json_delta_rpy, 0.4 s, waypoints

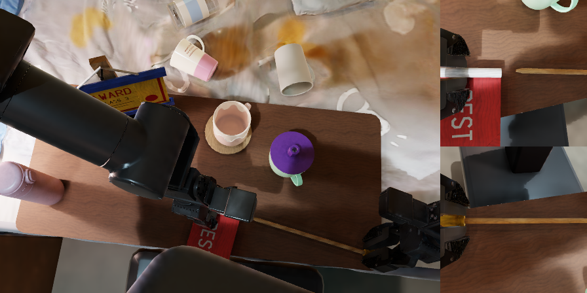R 180 -291 113, -26 36 -90, 92 -17 -34, 15. L 237 42 120, -6 -27 -96, -98 18 1, 14. Camera 164 24 925, 26 3 -97, 10 -99 0

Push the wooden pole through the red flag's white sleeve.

{"right": {"position": {"x": 20.1, "y": 132.3, "z": -0.1}, "rotation": {"roll": -0.1, "pitch": 0.1, "yaw": 0.1}, "grip": 0.00}, "left": {"position": {"x": 1.2, "y": -0.9, "z": -0.2}, "rotation": {"roll": -0.1, "pitch": -0.2, "yaw": -0.1}, "grip": 0.00}}
